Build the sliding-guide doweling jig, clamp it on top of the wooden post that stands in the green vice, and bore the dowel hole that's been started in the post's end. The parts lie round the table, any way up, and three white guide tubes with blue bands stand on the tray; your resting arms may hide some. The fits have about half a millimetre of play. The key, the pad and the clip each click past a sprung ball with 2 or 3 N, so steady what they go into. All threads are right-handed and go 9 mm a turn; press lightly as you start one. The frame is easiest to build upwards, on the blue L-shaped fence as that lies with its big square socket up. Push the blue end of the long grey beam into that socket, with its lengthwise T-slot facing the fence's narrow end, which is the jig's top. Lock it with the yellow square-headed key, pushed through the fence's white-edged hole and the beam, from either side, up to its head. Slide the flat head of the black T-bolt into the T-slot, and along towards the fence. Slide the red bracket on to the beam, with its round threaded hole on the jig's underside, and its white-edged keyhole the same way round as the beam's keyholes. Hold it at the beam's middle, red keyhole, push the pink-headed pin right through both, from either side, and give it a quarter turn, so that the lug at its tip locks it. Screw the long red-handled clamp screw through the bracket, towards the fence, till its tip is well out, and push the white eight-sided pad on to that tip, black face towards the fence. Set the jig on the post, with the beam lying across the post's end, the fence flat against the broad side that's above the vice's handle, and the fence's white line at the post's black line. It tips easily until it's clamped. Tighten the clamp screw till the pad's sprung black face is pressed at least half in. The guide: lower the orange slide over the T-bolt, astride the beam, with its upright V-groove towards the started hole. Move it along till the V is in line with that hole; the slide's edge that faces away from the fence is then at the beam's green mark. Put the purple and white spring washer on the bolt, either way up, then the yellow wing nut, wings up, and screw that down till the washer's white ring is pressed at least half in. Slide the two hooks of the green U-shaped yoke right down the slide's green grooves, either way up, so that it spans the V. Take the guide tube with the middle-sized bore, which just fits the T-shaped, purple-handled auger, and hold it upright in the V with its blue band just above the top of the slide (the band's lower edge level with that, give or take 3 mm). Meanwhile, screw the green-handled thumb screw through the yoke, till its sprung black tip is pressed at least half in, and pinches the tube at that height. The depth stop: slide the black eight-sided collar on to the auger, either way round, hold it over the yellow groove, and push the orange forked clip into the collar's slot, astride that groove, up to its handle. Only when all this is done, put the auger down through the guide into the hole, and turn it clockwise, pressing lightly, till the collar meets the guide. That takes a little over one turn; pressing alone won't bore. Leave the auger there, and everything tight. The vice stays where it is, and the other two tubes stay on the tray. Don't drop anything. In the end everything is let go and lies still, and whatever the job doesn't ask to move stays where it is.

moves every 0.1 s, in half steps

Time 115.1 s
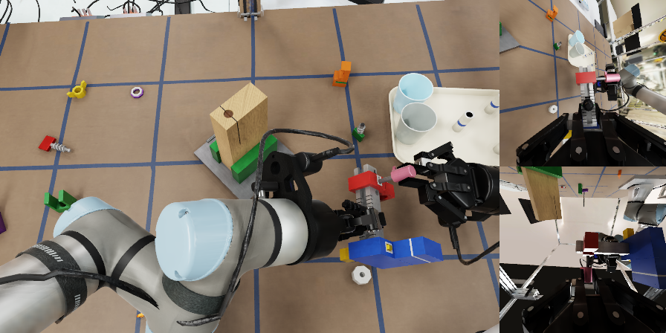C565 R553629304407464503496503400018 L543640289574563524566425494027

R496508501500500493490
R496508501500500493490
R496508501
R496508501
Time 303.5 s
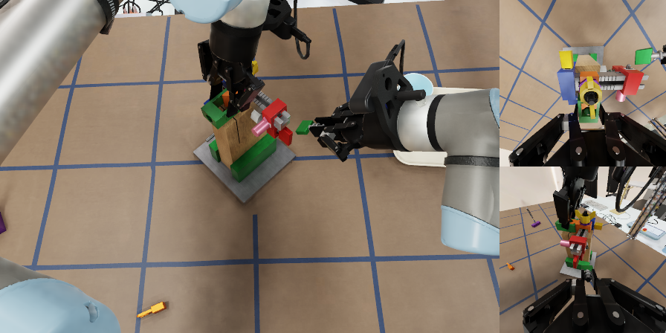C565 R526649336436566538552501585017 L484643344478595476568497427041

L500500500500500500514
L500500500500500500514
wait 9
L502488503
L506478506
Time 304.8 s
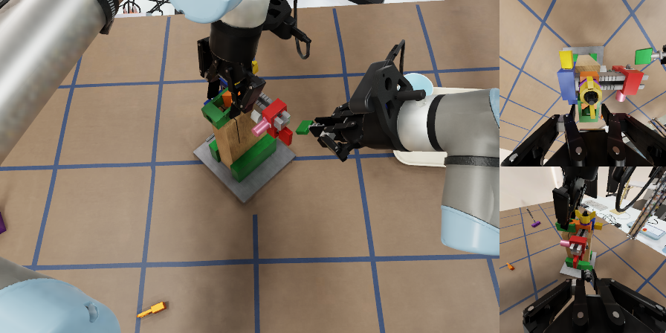C565 R526649336436566538552501585017 L484643344479595477568497427055

L511450512
L517428518
L516420513489486502471
L514418507479472504471
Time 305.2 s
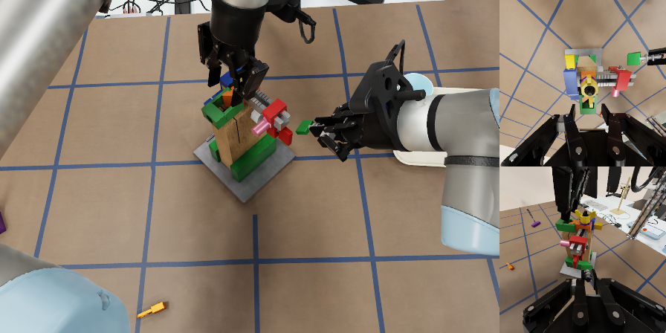C565 R526649336436566538552501585017 L486635345479595475569497428055

L497436481459446510471
L478456457442424517490
R504490495 L461478434427406524481
R507480493 L452494421417394531495
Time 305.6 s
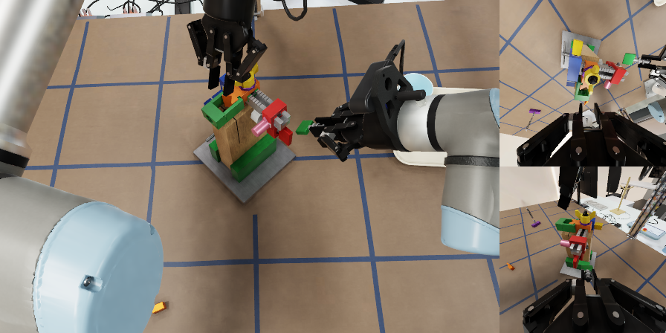C565 R526648336436566538552501585017 L484629341484586451587488452026

R517452482 L450502413411388540500
R526426473 L450506413406386546500
R521414467 L453504411400390552500
R515410461499498503490 L454502413396392557500
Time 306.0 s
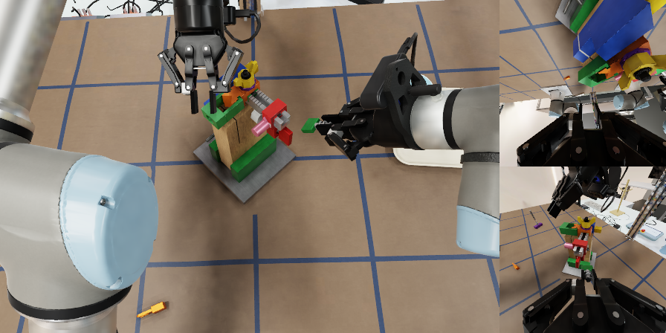C565 R528641333436566538552501585017 L478629330503559419600496501026

R478420452500498507490 L459498412391398560500
R446432447499496513490 L461494413389404564500
R395444435499494517490 L465488411384410565500
R355454426498492523490 L467486411381416567500
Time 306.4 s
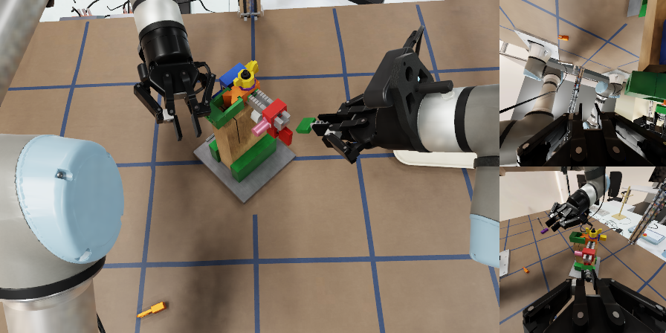C565 R523633327432564537551504586017 L473629319530522407589530535026

R322462416499490527490 L469490410376424566500
R302466411498490530490 L472492411372430564500
R302470411498490530490 L474504424373440558500
R307472412497490528490 L474516436377448553500
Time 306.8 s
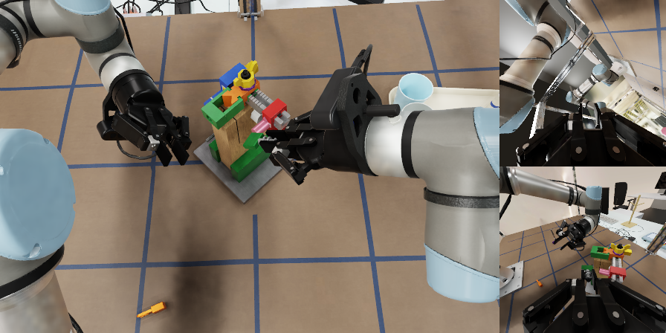C565 R500628317424555534547510588017 L469629309556487419564570533026

R342478428497492524490 L472528476375454550500
R374482440498494518490 L471536510370458546500
R419490460498496511490 L472538540367464542500
R450494475500498507490 L472536559366468536500
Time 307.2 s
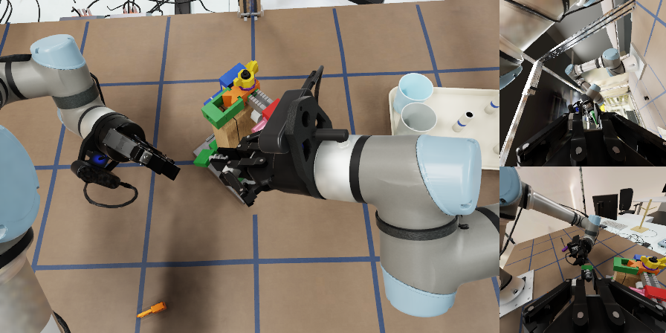C565 R484626310419549531543514589017 L466632308575463445544590500026

R472496487 L486526555395476526500
R487498494 L500514543425484516500
R493498497 L509504525455492508500
L515498512474496505500
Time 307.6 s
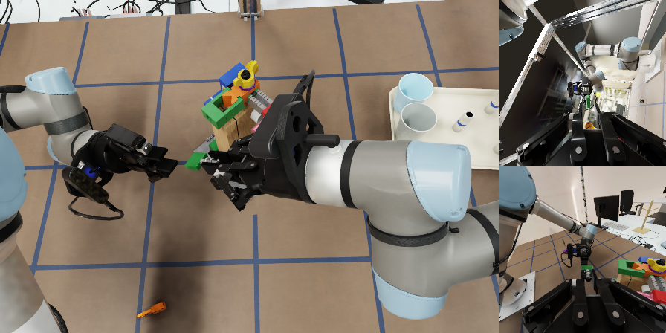C565 R482626309418548531543515589017 L465634314582454466538588471026

L513498506487498502500
L510498501493498500500
L507500500
hold
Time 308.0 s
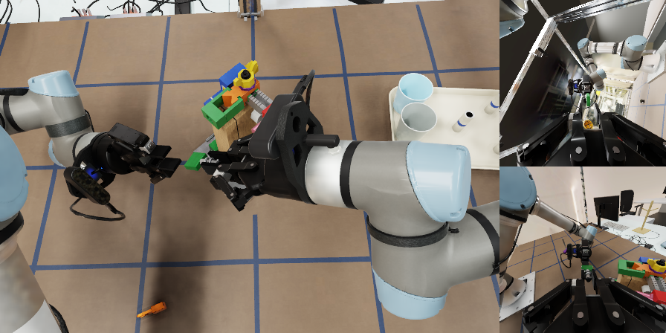C565 R482626309418548531543515589017 L466634314583453469537587468026

hold
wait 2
L511494495497502499500
L523490492494504499500
L542480484494506499500
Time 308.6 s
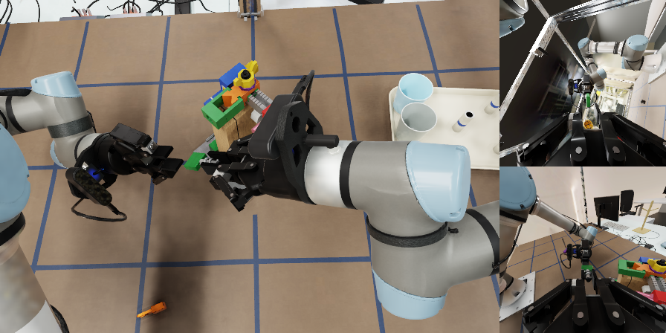C565 R481626308418548531543515589017 L468633314582452469538586467026

L559472477492506498500
L559470477494504499500
L555470478
L542476484
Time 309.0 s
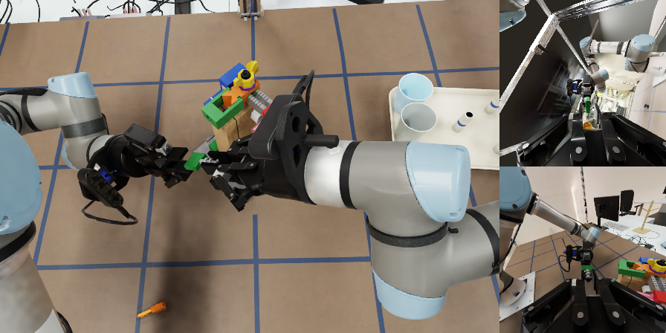C565 R481626308418548531543515589017 L475630311581451469537585463026

L530482487
L519488492500500500474
L511492495500500500474
L505494497500500500474
